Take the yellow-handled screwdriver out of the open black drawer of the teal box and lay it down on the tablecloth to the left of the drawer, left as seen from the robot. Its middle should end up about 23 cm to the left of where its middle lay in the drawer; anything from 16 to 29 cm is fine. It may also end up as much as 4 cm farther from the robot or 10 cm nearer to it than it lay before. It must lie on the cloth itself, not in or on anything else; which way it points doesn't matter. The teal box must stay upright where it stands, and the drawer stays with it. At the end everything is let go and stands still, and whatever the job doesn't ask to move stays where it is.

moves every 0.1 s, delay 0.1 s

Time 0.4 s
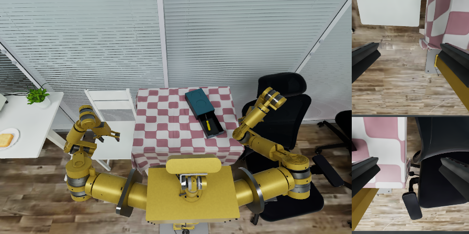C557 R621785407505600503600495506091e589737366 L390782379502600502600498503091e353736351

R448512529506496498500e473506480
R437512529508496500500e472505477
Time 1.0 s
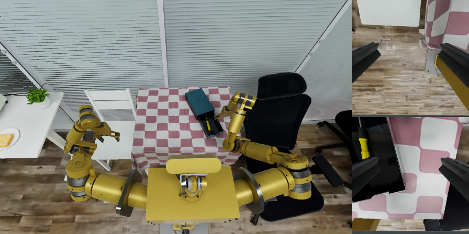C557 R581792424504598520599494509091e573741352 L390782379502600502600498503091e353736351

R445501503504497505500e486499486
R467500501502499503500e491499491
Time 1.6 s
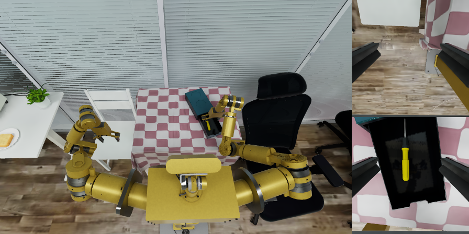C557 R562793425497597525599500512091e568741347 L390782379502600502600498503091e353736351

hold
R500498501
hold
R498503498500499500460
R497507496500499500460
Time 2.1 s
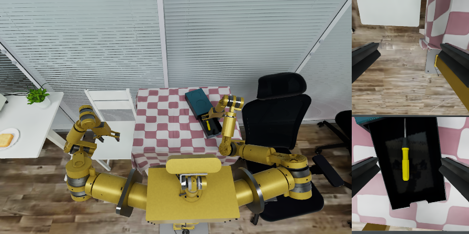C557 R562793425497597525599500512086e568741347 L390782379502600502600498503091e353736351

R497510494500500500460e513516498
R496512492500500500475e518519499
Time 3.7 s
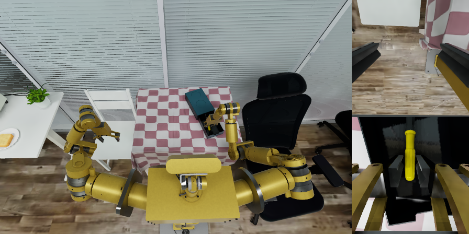C557 R560807421496597526599500513018e584755346 L390782379502600502600498503091e353736351

R500500500500500500487
R500499500500500500487
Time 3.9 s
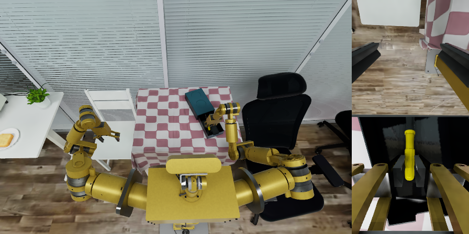C557 R560807421496597526599500513014e584755346 L390782379502600502600498503091e353736351

R500500500500500500487
R500495498
R501489495
R504484487e509501504
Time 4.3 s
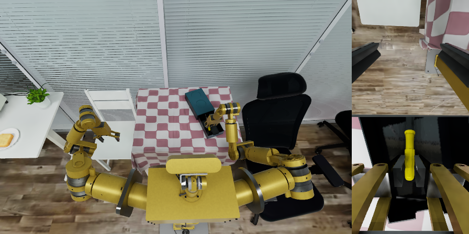C557 R560806420496597525599500513014e584755346 L390782379502600502600498503091e353736351

R507481479e512504504
R507470486
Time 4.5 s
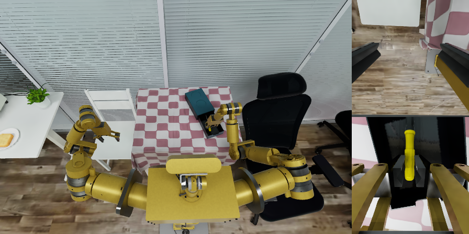C557 R561803416496597525599501513014e585755347 L390782379502600502600498503091e353736351

R502460492
R487457499
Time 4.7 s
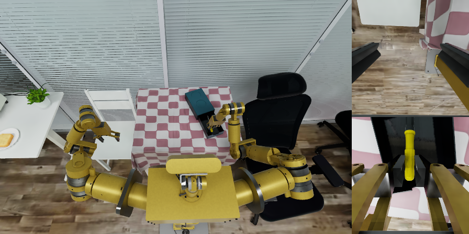C557 R562796412497597524599500513014e586753349 L390782379502600502600498503091e353736351

R476458503
R477468503
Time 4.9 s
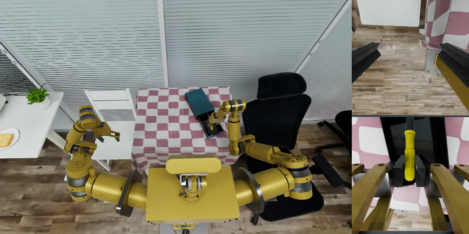C557 R559788412497597525599500513014e583748352 L390782379502600502600498503091e353736351

R483479503e495483511
R492490501e501492507
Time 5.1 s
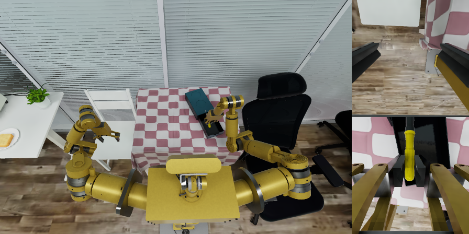C557 R555782413496597525599500513014e580743355 L390782379502600502600498503091e353736351

R500496502
hold
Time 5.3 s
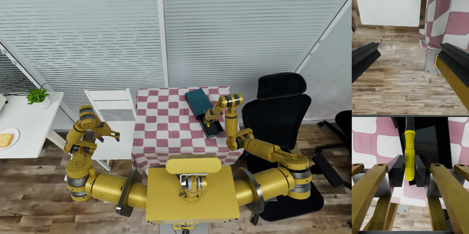C557 R553780413496597526599500513015e580742356 L390782379502600502600498503091e353736351

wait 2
R497501502500499500490e498499500
R488504506500496499490e495496499
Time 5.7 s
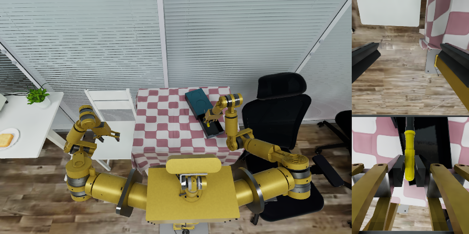C557 R553780413496597526599500513015e580742356 L390782379502600502600498503091e353736351

R477508510499492499490e491493498
R465511512499488500490e487490497
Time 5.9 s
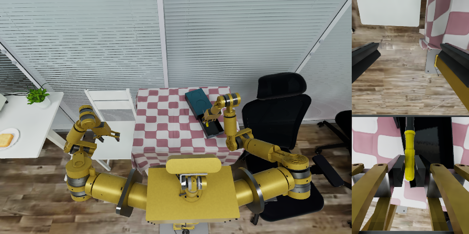C557 R550782415496597525599499517015e579741355 L390782379502600502600498503091e353736351

R456514511499486500490e484488496
R450517509500484500490e482486495
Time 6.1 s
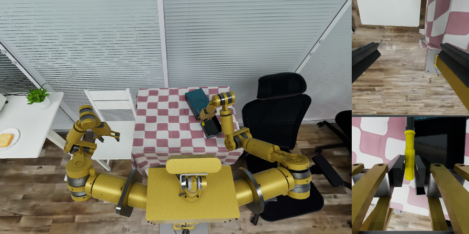C557 R543784418494597525596499527015e576739355 L390782379502600502600498503091e353736351

R446519504500483500490e482486494
R445520498499483500490e482484495
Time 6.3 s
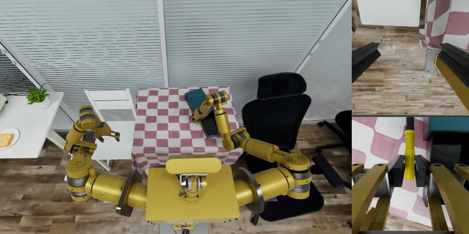C557 R532788420491597524592499538015e572736354 L390782379502600502600498503091e353736351

R448519494499484500490e484485495
R455517491499487501490e486487495
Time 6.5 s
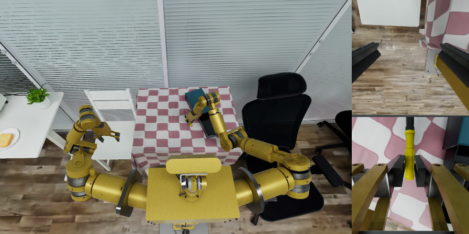C557 R520793420488597522587499550015e569733352 L390782379502600502600498503091e353736351

R466512491500490501490e490491495
R480507493500494500490e494494497
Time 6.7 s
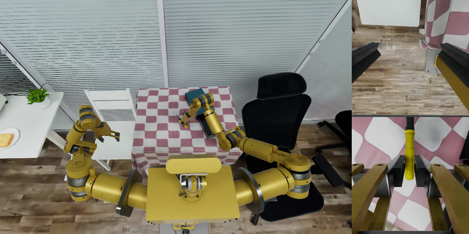C557 R512796418486597521582500557015e566731351 L390782379502600502600498503091e353736351

R492503496e497497499
R498500499
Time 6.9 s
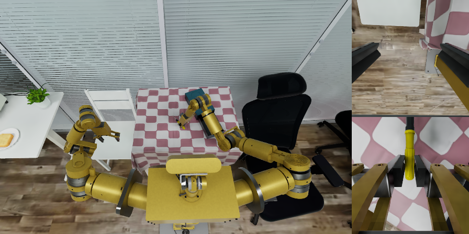C557 R508798417485597520580500560015e565730351 L390782379502600502600498503091e353736351

hold
hold
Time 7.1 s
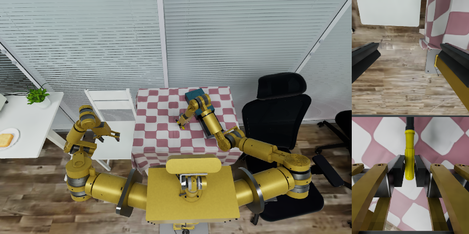C557 R508798417485597520580500560015e565730351 L390782379502600502600498503091e353736351

hold
R500504500
R500508500
R500511501
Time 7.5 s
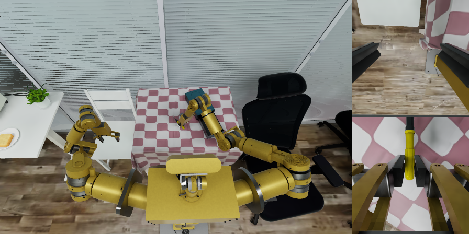C557 R508798417485597521580500560015e565730351 L390782379502600502600498503091e353736351

R500514500e513506509
R501509499e515505511
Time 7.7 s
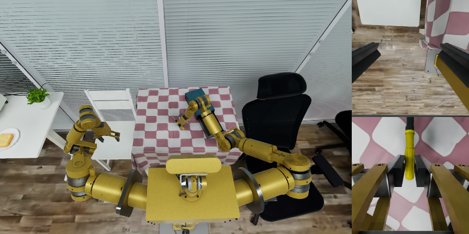C557 R507801416484597520580500560015e566731351 L390782379502600502600498503091e353736351

R507510504
R502512502
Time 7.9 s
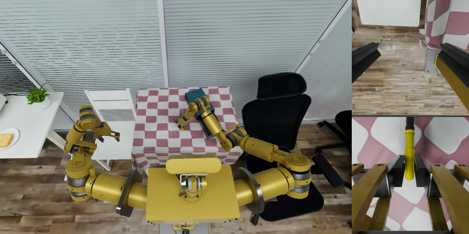C557 R508803417485597520579500561015e569732353 L390782379502600502600498503091e353736351

R501509499
R500507499e509502507
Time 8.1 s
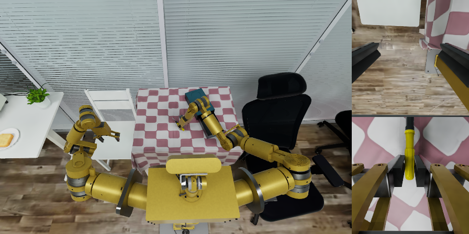C557 R508805417485597521579500561015e570733353 L390782379502600502600498503091e353736351

R500507500e511501509
R505506504
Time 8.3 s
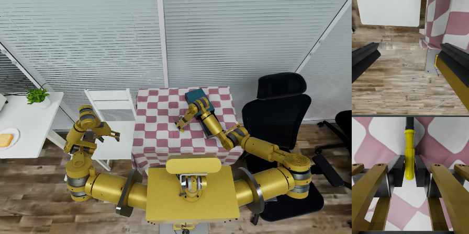C557 R507807416484597520580500561015e571733354 L390782379502600502600498503091e353736351

R502506502
R500504500500500501526
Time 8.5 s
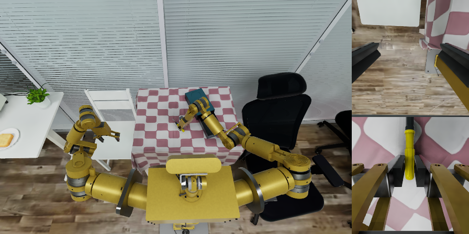C557 R508808417485597520580500561015e572733355 L390782379502600502600498503091e353736351

R500501499500500501526
R501501500500500500522
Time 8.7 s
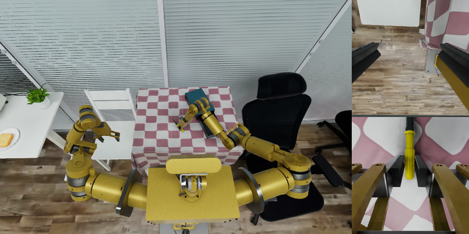C557 R508808417484597521580500561026e572734355 L390782379502600502600498503091e353736351

R500500500500500500505e502497503
hold
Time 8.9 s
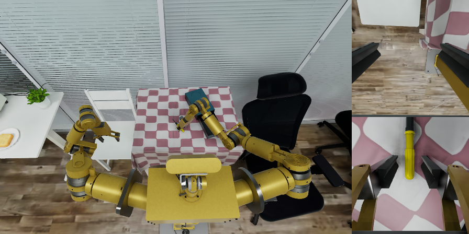C557 R507808417484597520580501561039e573734355 L390782379502600502600498503091e353736351

R502500502
hold
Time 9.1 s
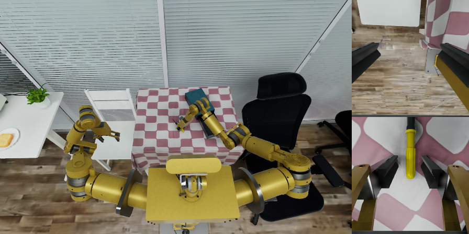C557 R508809417484597520579501561039e573734355 L390782379502600502600498503091e353736351

R500495498499500500508
R501491498500500500508
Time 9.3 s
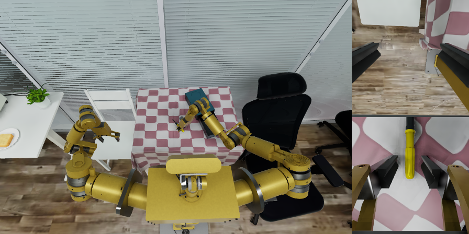C557 R508808417484597520580500561040e573734355 L390782379502600502600498503091e353736351

R502481497500500500524
R504473495500500500520
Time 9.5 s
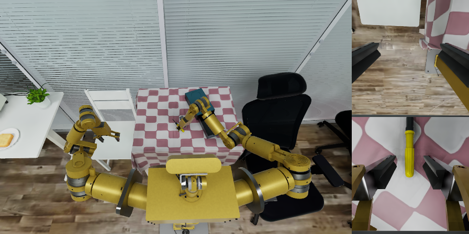C557 R508806416484597520579500561049e573733356 L390782379502600502600498503091e353736351

R504468496501500500531e507491511
R504469496501500500521e508489512
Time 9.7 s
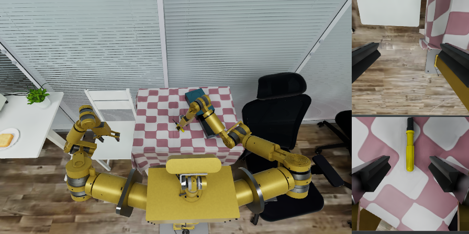C557 R509800414484597519580501561067e574732357 L390782379502600502600498503091e353736351

R505477501501500500519
R502486500500500500509
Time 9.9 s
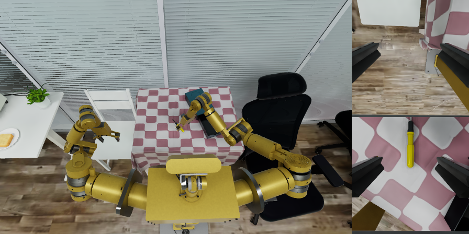C557 R510794413484597520579500561084e575730359 L390782379502600502600498503091e353736351

R501493499500500500505
R500498500
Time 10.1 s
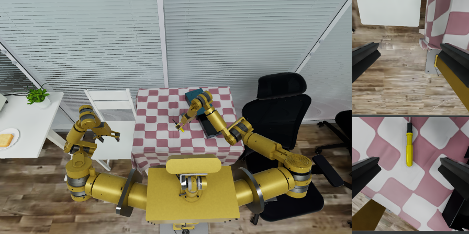C557 R511792413485597520579500561089e575729360 L390782379502600502600498503091e353736351

hold
hold
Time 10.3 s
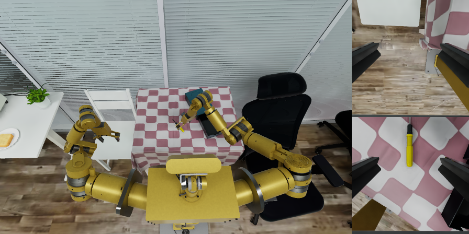C557 R511791413484597520579500561090e575729360 L390782379502600502600498503091e353736351

hold
hold
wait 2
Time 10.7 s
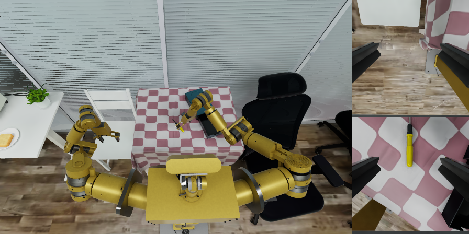C557 R511791413484597520579500561090e575729360 L390782379502600502600498503091e353736351

hold
hold
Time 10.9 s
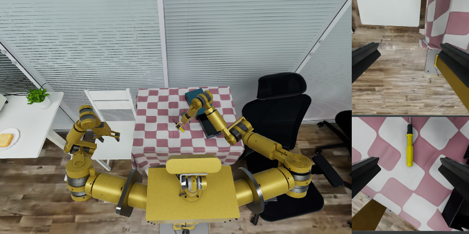C557 R511791413484597520579500561090e575729360 L390782379502600502600498503091e353736351

hold
hold
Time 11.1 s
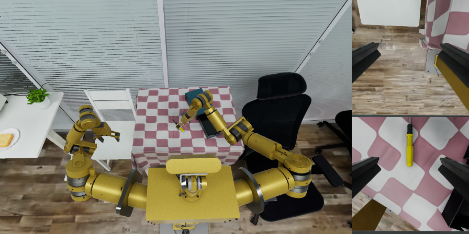C557 R511791413484597520579500561090e575729360 L390782379502600502600498503091e353736351

hold
hold
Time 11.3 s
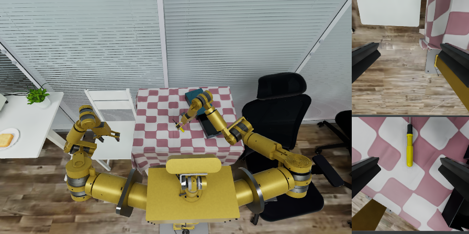C557 R511791413484597520580500561090e575729360 L390782379502600502600498503091e353736351

hold
hold
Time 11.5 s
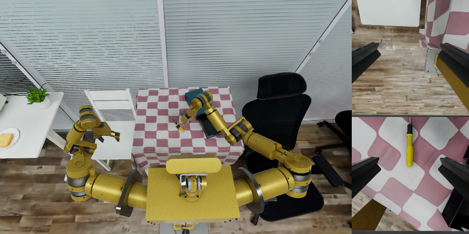C557 R511791413484597520580500561090e575729360 L390782379502600502600498503091e353736351

done
